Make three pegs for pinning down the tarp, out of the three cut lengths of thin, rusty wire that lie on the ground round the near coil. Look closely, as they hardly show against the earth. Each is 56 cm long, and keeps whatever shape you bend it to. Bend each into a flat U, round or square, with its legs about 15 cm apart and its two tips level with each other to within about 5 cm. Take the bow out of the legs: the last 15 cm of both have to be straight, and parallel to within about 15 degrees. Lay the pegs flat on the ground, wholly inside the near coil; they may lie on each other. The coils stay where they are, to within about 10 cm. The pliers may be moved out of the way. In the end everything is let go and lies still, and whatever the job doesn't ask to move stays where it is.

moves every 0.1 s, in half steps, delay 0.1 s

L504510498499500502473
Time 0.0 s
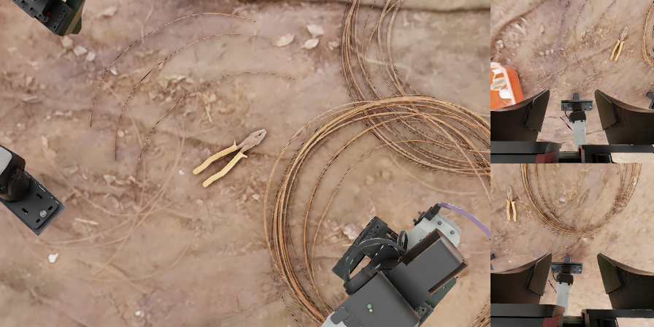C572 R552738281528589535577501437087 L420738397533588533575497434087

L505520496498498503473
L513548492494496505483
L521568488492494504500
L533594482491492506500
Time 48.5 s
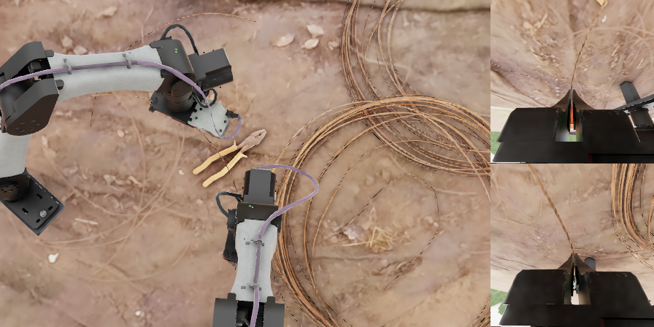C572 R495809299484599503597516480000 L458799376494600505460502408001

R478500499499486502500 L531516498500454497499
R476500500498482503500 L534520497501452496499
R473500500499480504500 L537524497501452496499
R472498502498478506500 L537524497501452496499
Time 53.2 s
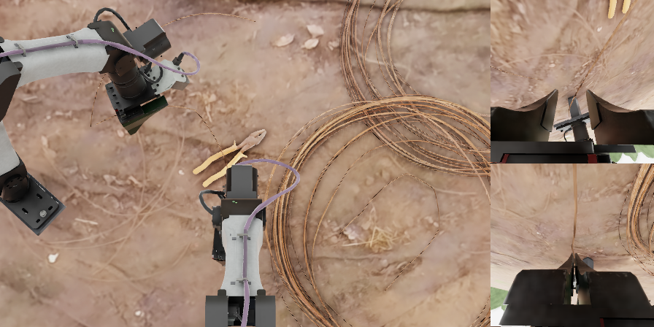C572 R489809299483599500598517492000 L438806372515598484541479411055

L457496494500502517500
L465500494498502516500
L474502496499502512500
L484502495497502508500
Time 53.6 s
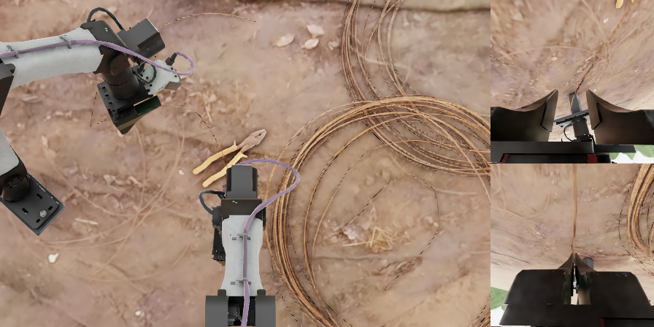C572 R489809299483599500598517492000 L434806372509598485543482411055

L491502496
hold
hold
hold
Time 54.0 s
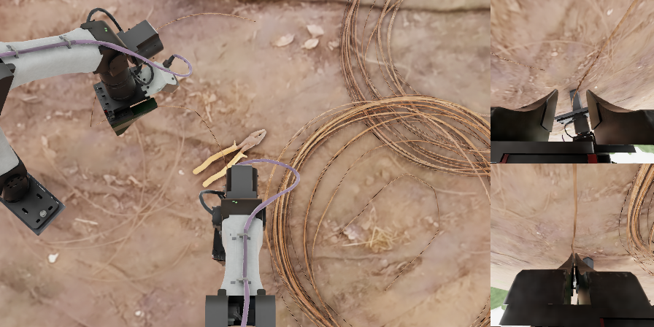C572 R489809299483599500598517492000 L433806371507598484542482411055

hold
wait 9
L503496500501502498476
L502490501501502498476
L502486501501504498485
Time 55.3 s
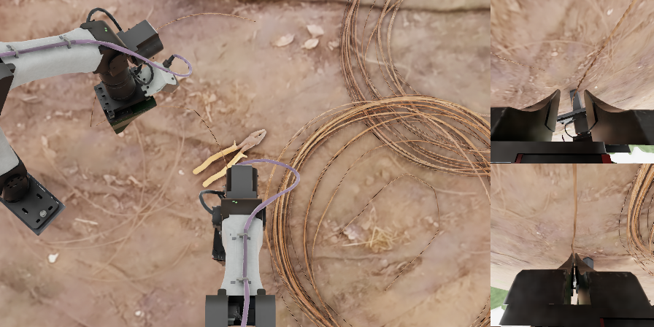C572 R489809299483599500598517492000 L433806371507598484542482411039

L500480503
L502480504
L504482505
L506484505
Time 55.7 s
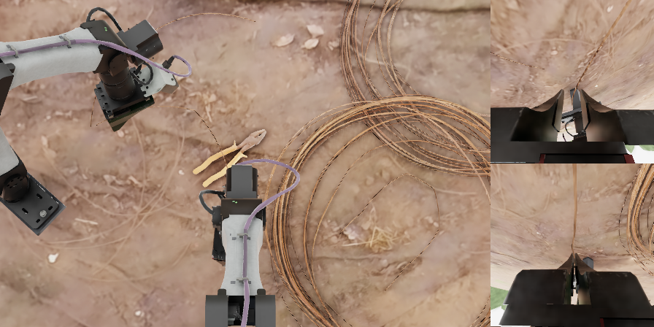C572 R489809299483599500598517492000 L432805371506598483541482411031

L505484504
L506484505
L506484505
L506486505
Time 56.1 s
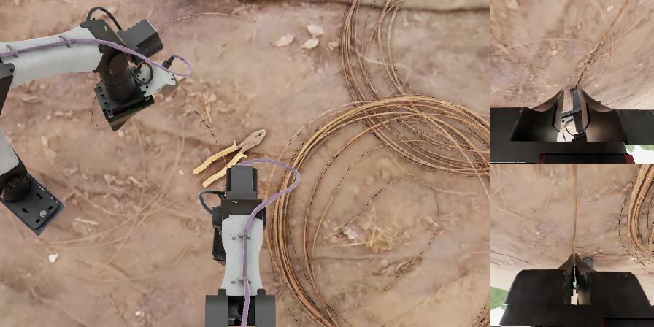C572 R489809299483599500598517492000 L432805371506598483541482411031

L503490502
L502492501
L502494501
L502496501
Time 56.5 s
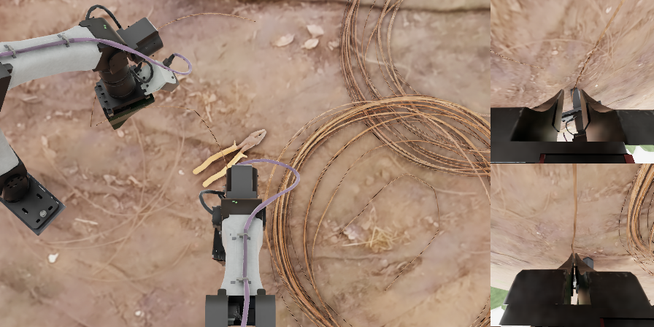C572 R489809299483599500598517492000 L433803371507598484541482410031

hold
hold
L502500501500500500469
L502500501500500500469
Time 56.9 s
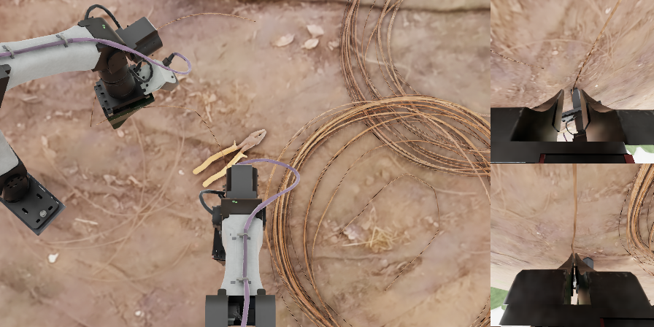C572 R489809299483599500598517492000 L433803371507598484541482410023

L502500501500500500485
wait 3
R496500505500504500500 L504502495500496500499
R494500508500508500500 L507502490500492500499
R484498518500518500500 L517504480500482500499
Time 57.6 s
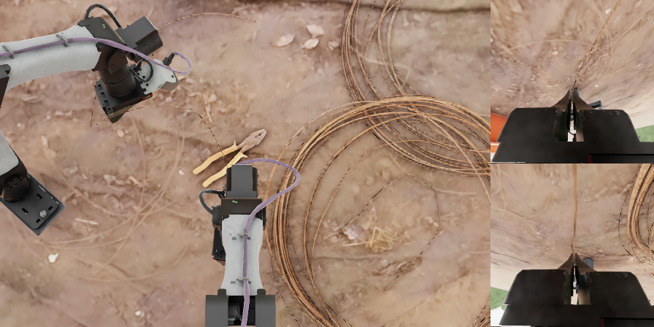C572 R489809299483599500598517492000 L433803372507598484541483410002

R476498530500526500500 L524504470500472500499
R466496540503536500500 L533506462500464500499
R463496545503538500500 L538506454500460500499
R458496548503538500500 L541508451500460497499
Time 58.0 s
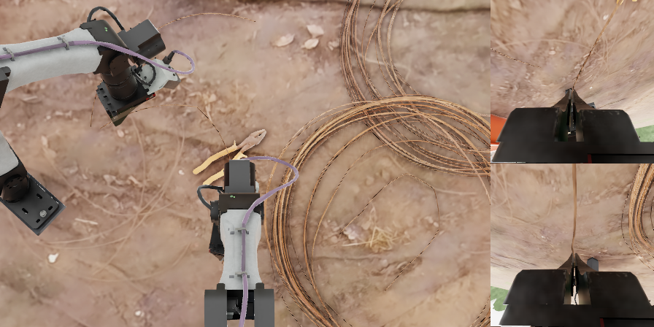C572 R487809302484599501597516480000 L436802369508599486552484416002

R458496554504538501500 L540512448500458497499
R457496555506538502500 L539514447498462496499
R459496557507538500500 L538514444497466498499
R462494559507540500500 L537512443495476496499
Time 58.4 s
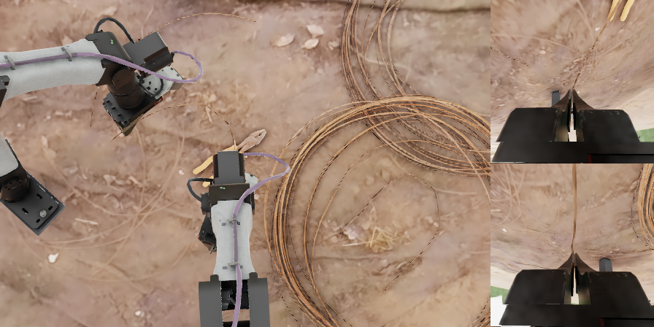C572 R482809307484599501592515465000 L441803363510599489566485426002

R464494560507542500500 L532512442497484498499
R468494561509544501500 L528514441495494496499
R473496562510542500500 L522514442494502498499
R477496560513536499500 L514514446494508498499
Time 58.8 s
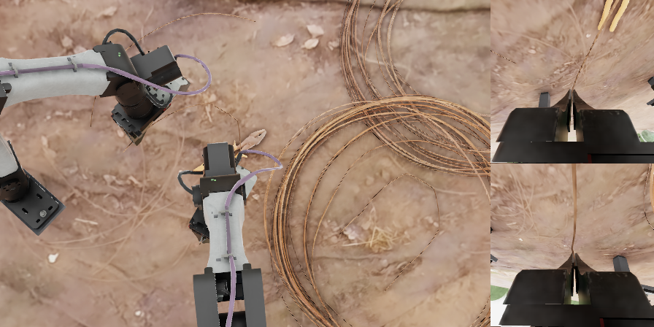C572 R479808310485599501586513451000 L445803360512599492572486432002

R479494559514532501500 L509514447493510500499
R481494560516528499500 L508514449491512499499
R483492561517526500500 L506514447490514500499
R483494561518524499500 L505514449490516500499
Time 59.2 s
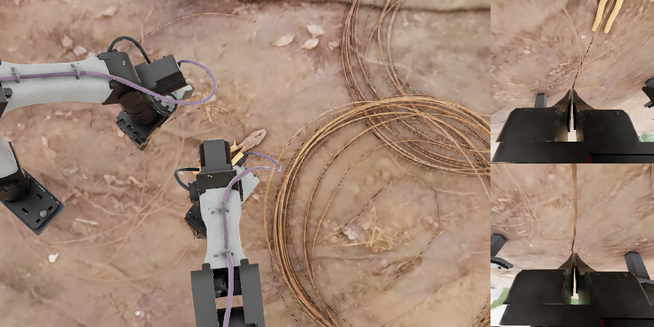C572 R477808313486599501579511439000 L448803357513599493572486432002

R484494560518522499500 L505514449490516500499
R484494560518520499500 L504514451490516500499
R488494558518516499500 L503514455490514500499
R490494552518510499500 L501514458489512502499
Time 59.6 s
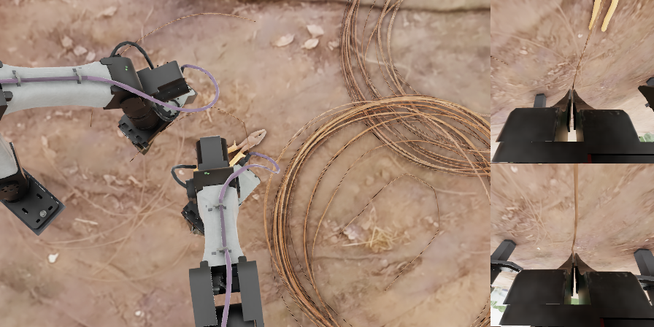C572 R475808314487599501573511432000 L449803355513599494571486431002

R492494549518506499500 L498514462489512502499
R493496547518504499500 L498514462489512502499
R494496545520504500500 L498514462489512502499
R494496545521502498500 L498514462489512502499
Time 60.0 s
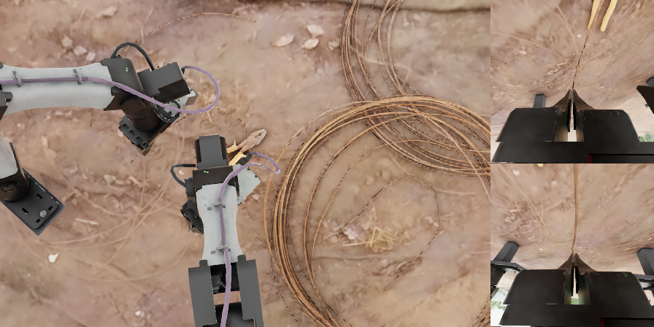C572 R475808315487599501571510430000 L449803354513599494570486430002

R495496544520502500500 L497514466489510502499
R495496544520500500500 L494514474489508502499
R494496543520498500500 L492512480489506502499
R493494540519498501500 L493510483490504503499
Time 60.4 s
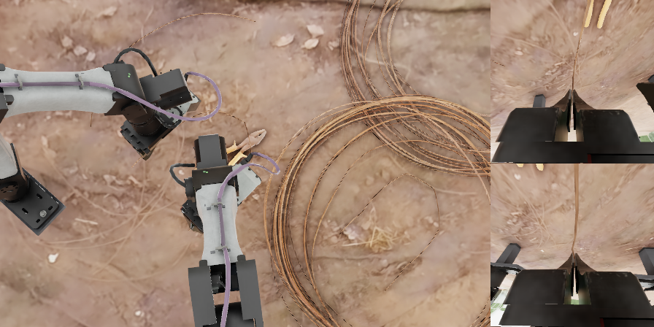C572 R475808316488599503570510429000 L450804352513599492568485428002

R495494534516498502500 L494506488493504503499
R497494528513498502500 L496502492
R498494520509498501500 L496500495
R499496512
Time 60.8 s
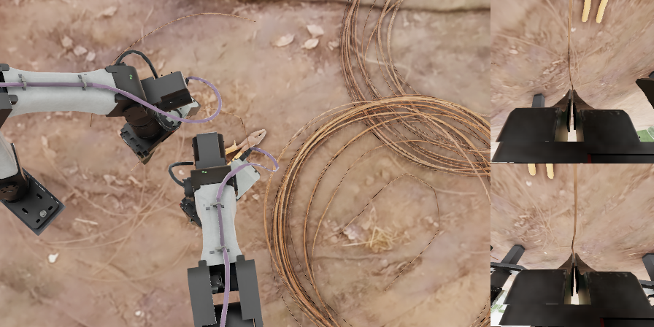C572 R474808320488599509570515430000 L449805350512599489567483428002

R499496504
hold
hold
hold
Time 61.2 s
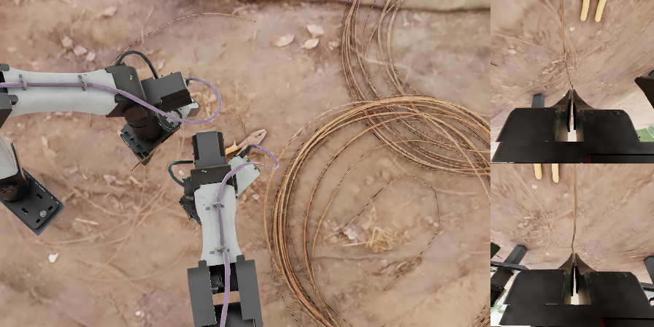C572 R474808321488599510570516430000 L449805350513598488567483427002

R501498496 L499500502502498501540
R501498496 L499500502502498501540
R501500486494500501500 L500500510504496501540
R503510455481502499500 L502502528510490500520
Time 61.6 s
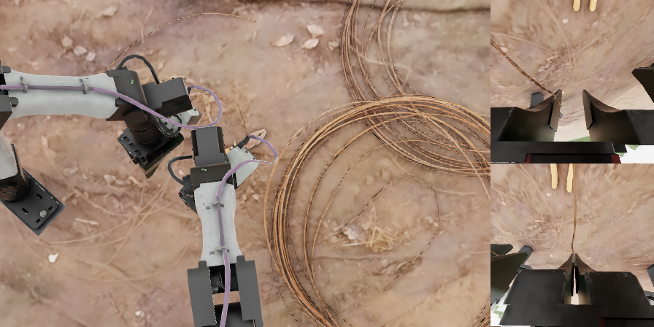C572 R474806327487597519571522433000 L448805346512598483564480426043

R503512448478502499500 L503502530510490500515
R503512448478502499500 L504502528510490500505
R505512449478502499500 L503502527510492500500
R504512454481502499500 L504502522510492500500
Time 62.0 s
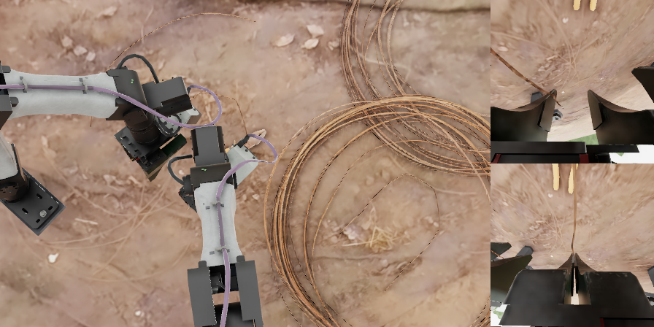C572 R474806327487597518571522433000 L448805347512598483564480426060

R503508462484502498500 L505500516508496499500
R500502476488502499500 L507492510
R501498488 L508486506
R499498494 L509468504
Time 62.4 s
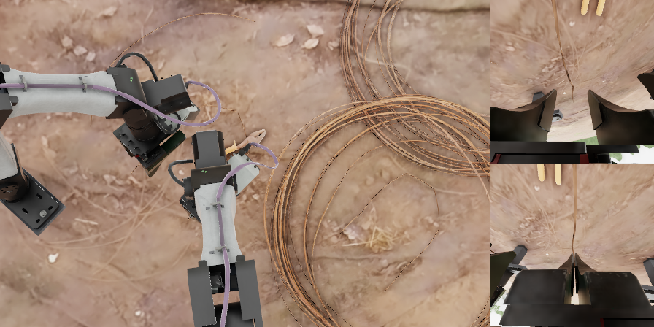C572 R474808322488599511571516431000 L448805349510599487566483427060

L508450503
R509498501 L503432517501498496500
R521498498 L494420528502496497500
R550498489 L477424555505492496500
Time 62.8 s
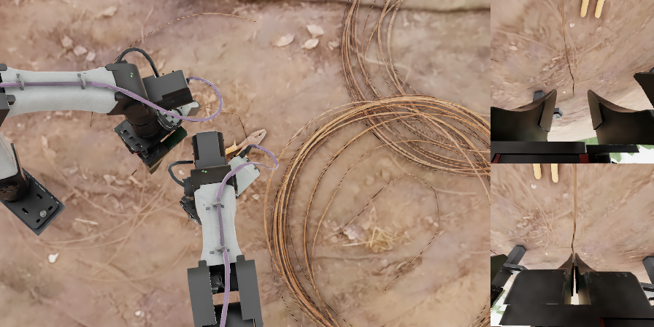C572 R474808321488599510570515431000 L449800351511599488568484429060

R577496479 L466434574508494499500
R616492470 L449464601510492500500
R633488466506494502500 L443488617514494501500
R647488458506490502500 L441516625514494501500
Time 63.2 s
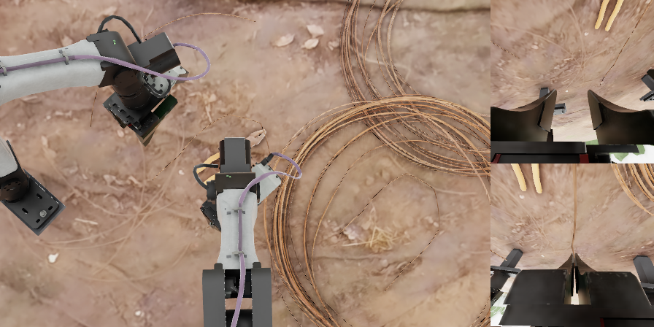C572 R491808316489599509567514427000 L442795367512599493576486436060

R647492454506488502500 L444538625517498500500
R648494449505484504500 L453566626516498499500
R645494447505482504500 L454588628517500500500
R645492447503482502500 L459596631518500499500
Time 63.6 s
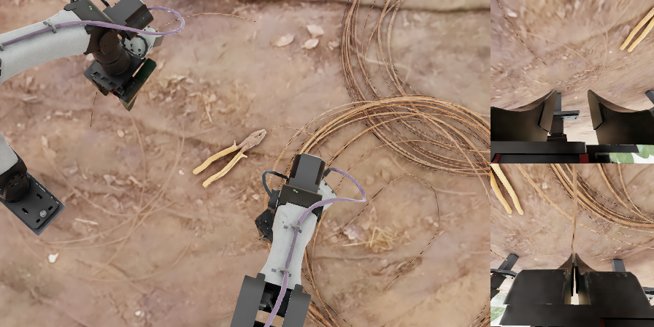C572 R513808310490599510565514425000 L433801384510599499581491442060

R644492451503482502500 L464594635520500497500
R648492459505482504500 L467590637524498495500
R651502459502482504500 L469586638524498495500
R647508451501482506500 L479570631524500495500
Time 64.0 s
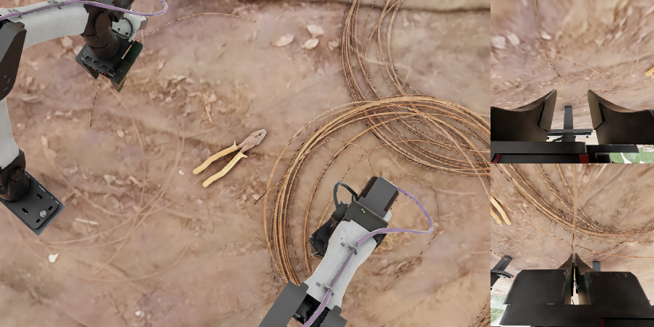C572 R542805301491599512565515426000 L422820403507600503586496449060

R644510449500482507500 L490556623525500493500
R634516451501482506500 L502534600524504495500
R626526456501482506500 L505520578519504494500
R600548461500484507500 L510508554515506496500
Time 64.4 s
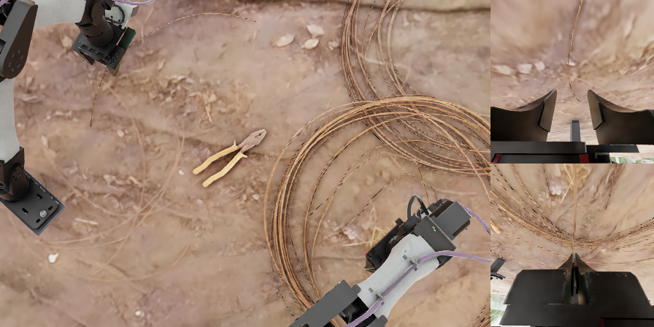C572 R564806294492599512566515427000 L418828415507599509588498452060

R585568465499486509500 L511502540512506497500
R562592473499488509500 L510498530510506497500
R550608479500490507500 L511498525508506496500
R545618486502490504500 L510498524508506496500
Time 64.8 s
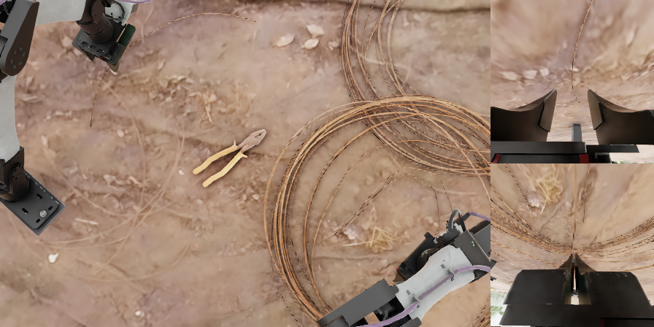C572 R577815289488599510568516428000 L418829418507599511588499452060

R552622493506492499500 L510498524508506496500
R557610497506494495500 L509498521507504497500
R556596498507496493500 L508498513
R546572501507496493500 L504500505
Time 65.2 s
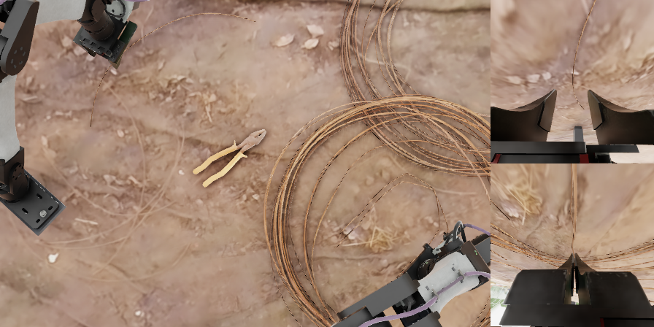C572 R580832286484598508569517429000 L419829420509599513587499450060

R540556502507496493500
R530540502506496495500
R523530502505496496500
R517526500504498498500
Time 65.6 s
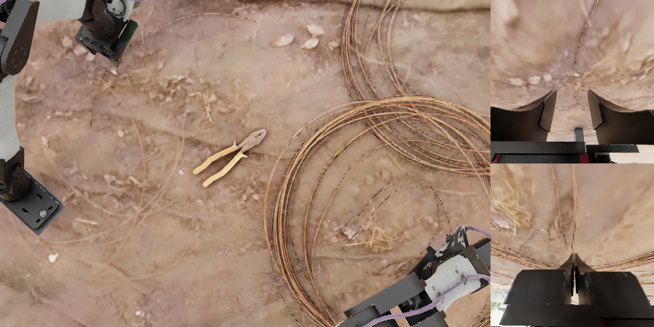C572 R584837286486599509570516430000 L419829421509599514586499450060

R516524499
R514524498
R514524498
R511522498
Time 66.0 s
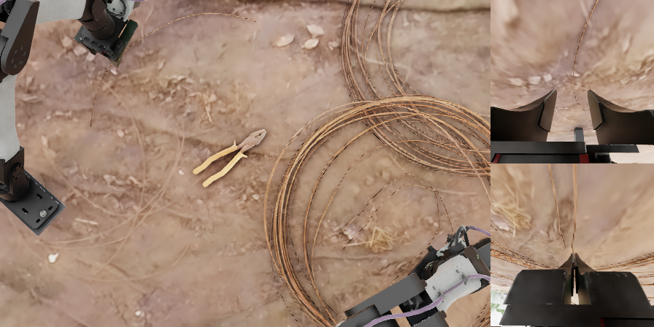C572 R585838287487599510570516430000 L419829421509599514586499450060

R506514499
R503504502
R502498504
R500498503
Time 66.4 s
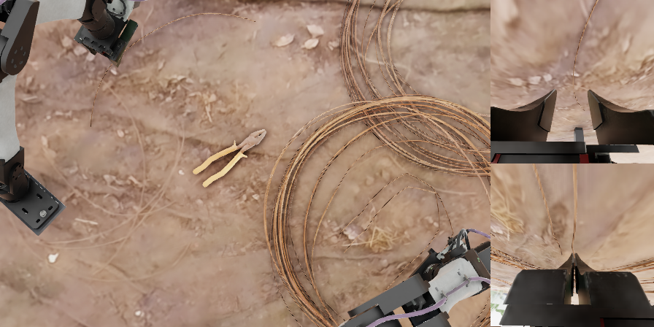C572 R586840286487599510570516431000 L419829421509599514586499450060

hold
hold
hold
hold
R500498500500500500520 L500506497500502500480
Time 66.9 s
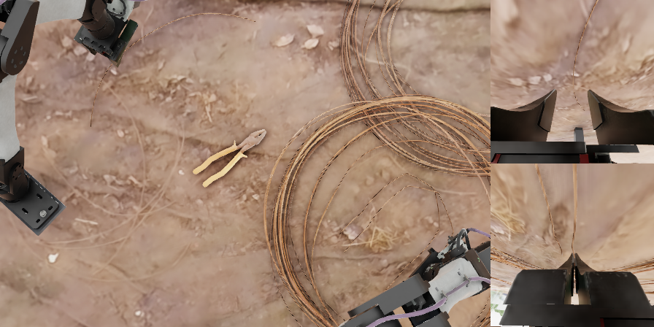C572 R586840286487599511570517431000 L419829421509599514586499450060

R500498500500500500520 L501512498500502500480
R500488500500500500515 L501526498500502500488
R500478500 L501540498
R500448500 L500548497
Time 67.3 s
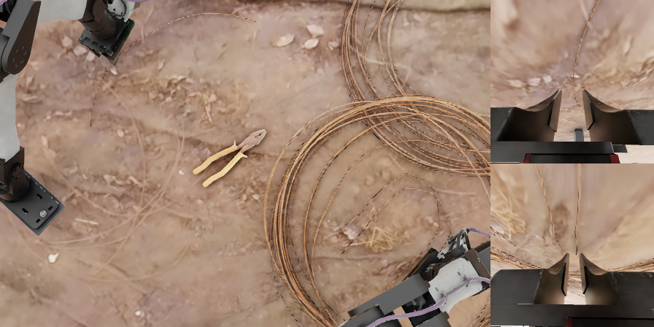C572 R586840286487599511570517431019 L419831421509599514586499450040

R500418500 L501552498
R500374500 L502544501
R500336500 L503536502
R488316503502496497500 L504524505
